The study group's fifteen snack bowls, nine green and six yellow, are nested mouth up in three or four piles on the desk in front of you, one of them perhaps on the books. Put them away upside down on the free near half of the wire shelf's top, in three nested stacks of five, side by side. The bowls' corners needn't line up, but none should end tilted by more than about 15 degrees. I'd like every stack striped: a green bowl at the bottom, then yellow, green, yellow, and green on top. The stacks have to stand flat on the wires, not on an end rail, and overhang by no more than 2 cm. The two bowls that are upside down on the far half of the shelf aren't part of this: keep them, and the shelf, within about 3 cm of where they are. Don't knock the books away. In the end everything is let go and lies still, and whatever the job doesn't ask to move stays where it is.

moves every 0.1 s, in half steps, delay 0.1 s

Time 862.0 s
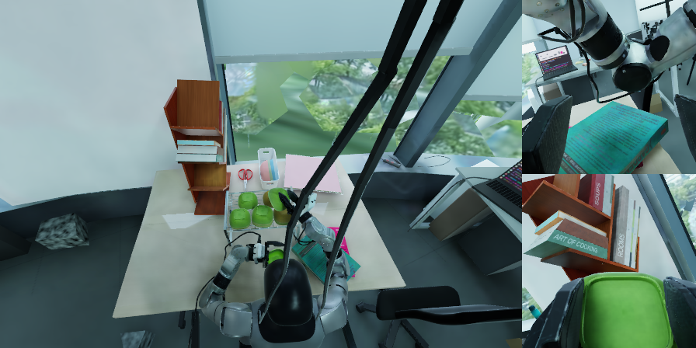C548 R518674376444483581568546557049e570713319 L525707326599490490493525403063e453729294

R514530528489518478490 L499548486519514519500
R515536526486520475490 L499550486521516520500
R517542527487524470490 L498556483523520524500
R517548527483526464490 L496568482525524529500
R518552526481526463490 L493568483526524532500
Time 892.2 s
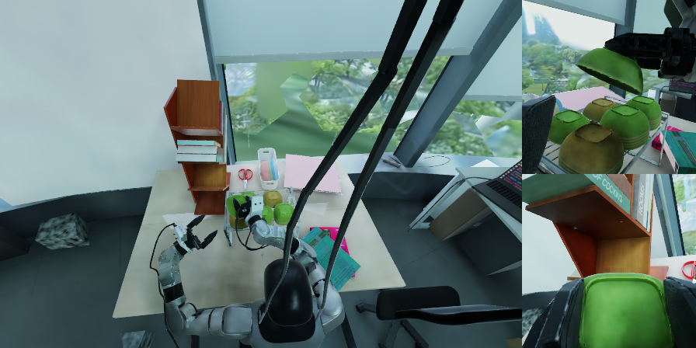C548 R475681374454508589586529542049e536701325 L451684351573479565566493425084e436709279

R491560534481526463490 L446506507495488522500
R502544526486520475490 L464500503498492517500
R507538524489518478490 L471498503498492517500
R509532521491518479490 L478496499499494515500
R505530516489518478490 L478492499499494515500
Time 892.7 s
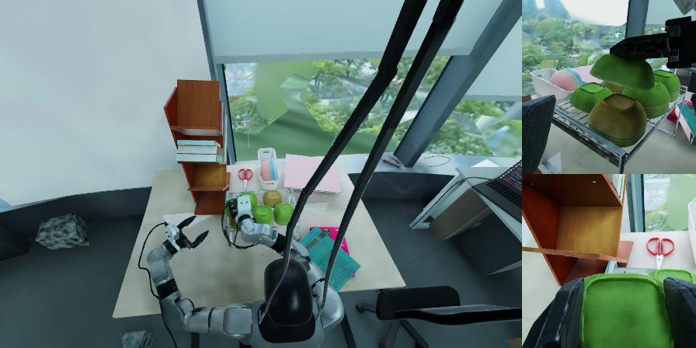C548 R471691377468525592595512529049e528695323 L444688352571493570570495429084e435704281

R508526515491516484490 L482488499501496512500
R512522516493512487490 L487486500502496513500
R513520514494510490490 L489488499501496510500
R512518511496510491490 L492486498503496511500
R509518509496510491490 L492484498503496511500
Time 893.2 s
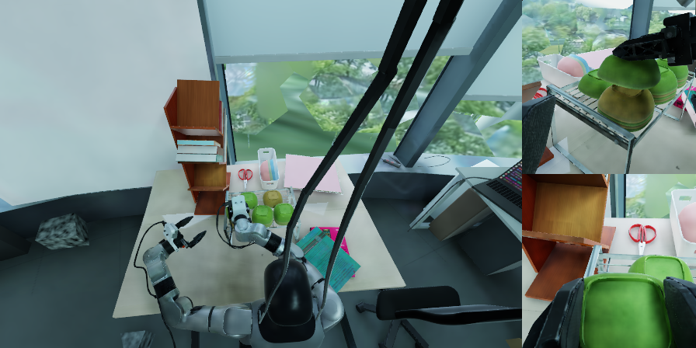C548 R471695378477533592597503523049e524691320 L442689352570501571571496430084e435701281

R509518509496510491490 L492484498503496511500
R509512509497508494490 L492484498505496507500
R510506510499506497490 L495482497506498506500
R510500510 L497480496507498504500
R510498507 L497482496507498504500
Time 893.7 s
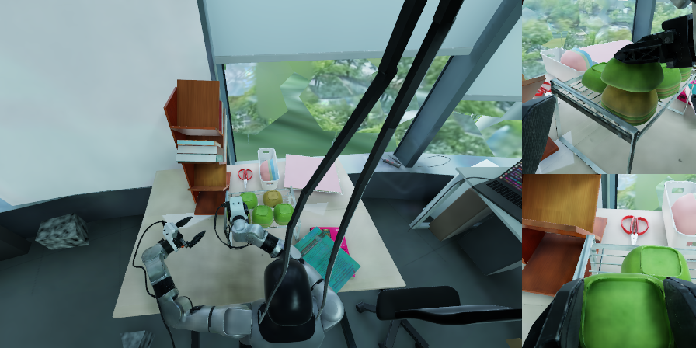C548 R471698379481536592598499520049e522690319 L441690353569504572572497431084e435700281

R510498507 L497480496507498504500
R510498507 L499482497507500504500
R510500507 L501488498
R506502506 L500492500
R504502505
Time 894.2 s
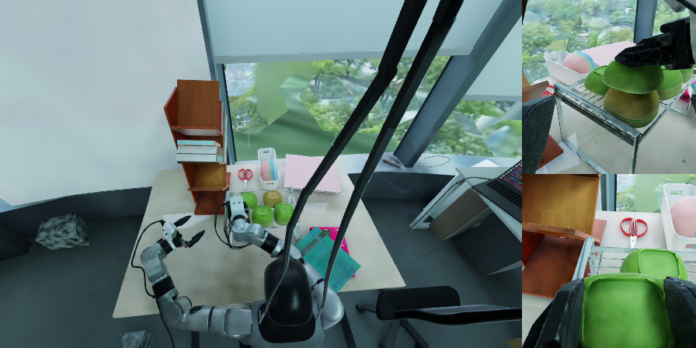C548 R472697379482535592598499520049e522690319 L441688352569503572572500431084e435699281

R504502502
hold
hold
hold
hold
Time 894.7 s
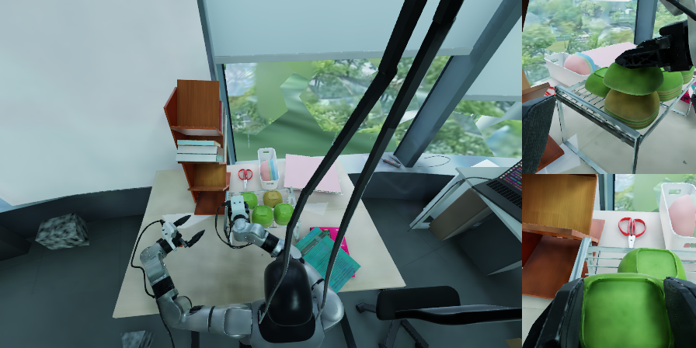C548 R472698380482535592598499519049e522691319 L441687352569503572572500431084e435699281

R499514502
R499528502
R499534502
R495528497
R493522496
R493518496
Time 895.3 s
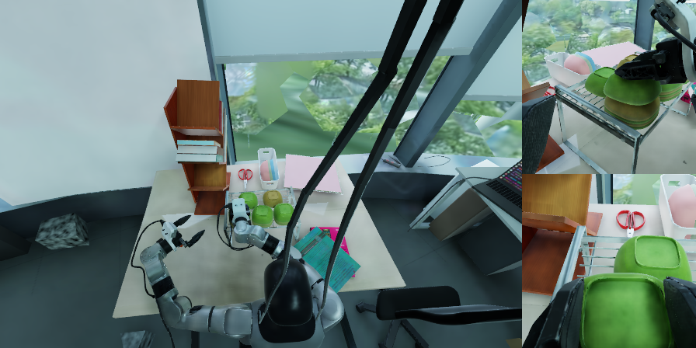C548 R473704380483536592598500518049e523694319 L441687352569503572572500431084e435699281

R495516497
R495512497
R495506497500498500522
R493502496500498500522
R495502497500498500519
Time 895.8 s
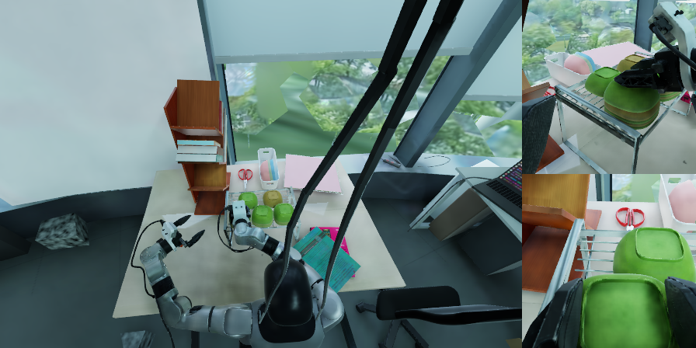C548 R473706380484535592598500518058e523696319 L441687352569503572572500431084e435699281

R495502497
R495500497
R496500498
hold
R498480499
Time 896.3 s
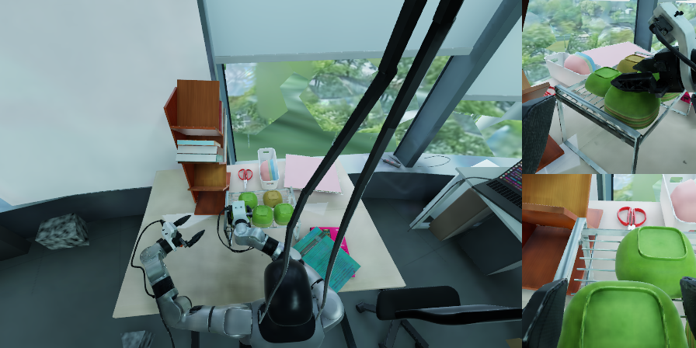C548 R473707380483536592598500518069e523696319 L441687352569503572572500431084e435699281

R498460499
R507456499
R517468502
R533474502499498502500
R541472499
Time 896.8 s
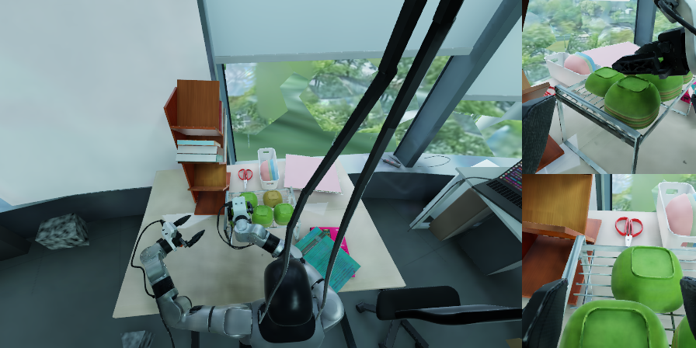C548 R475699381483534593598499518069e526694321 L441687352569503572572500431084e435699281

R558474497507494504500
R566476495509490505500
R547480493509490505500
R542480489509490505516
R553484490506490506516
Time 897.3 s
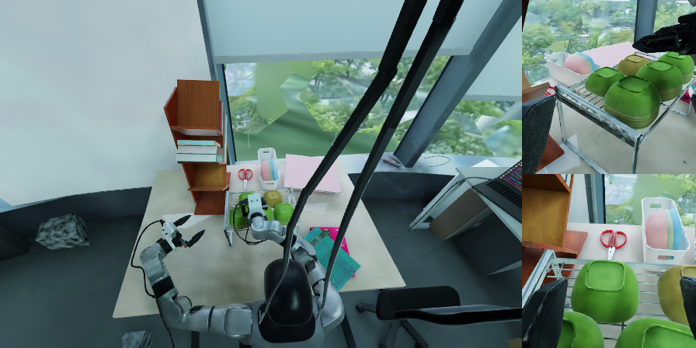C548 R488695381479528594598499522076e539699326 L441687352569503572572500431084e435699281

R565486494506492506509
R562484490506492506500
R566486488506492506500
R574486490506492506500
R575486488506492506500
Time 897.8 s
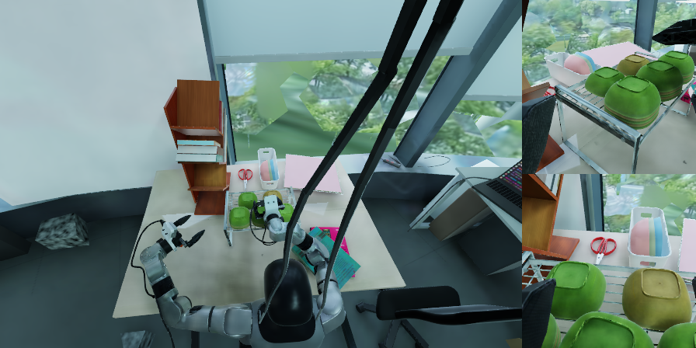C548 R505693381476522595597499524084e553704326 L441687352569503572572500431084e435699281

R573488487505492507500
R577490487505492507500
R553490490503492506500
R554488488504494505500
R561492488502494505500e545514476
